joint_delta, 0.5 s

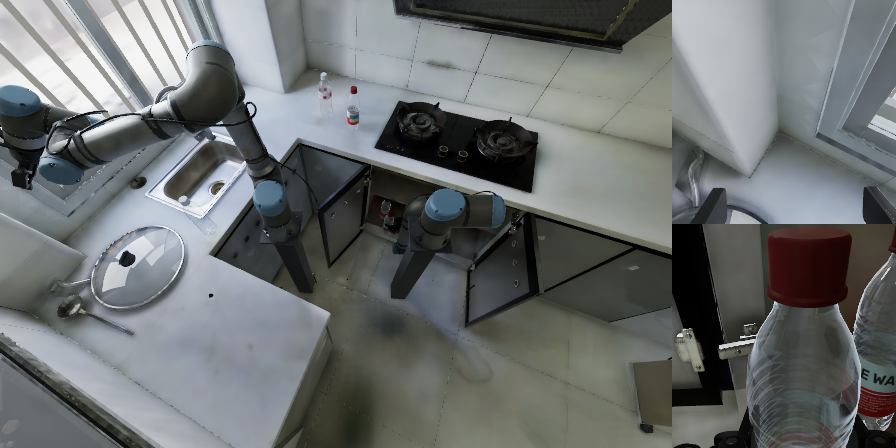R joints -87 -234 -43 58 133 -28, 420 -234 122, 55 71 -43, 79 -61 -1, 56. L joints 20 -95 -95 -41 85 7, -77 987 1101, -11 63 -77, 98 18 0, 88. Camera -551 0 1698, 51 7 -86, 7 -100 -4

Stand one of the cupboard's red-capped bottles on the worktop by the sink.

R500511484509500500460
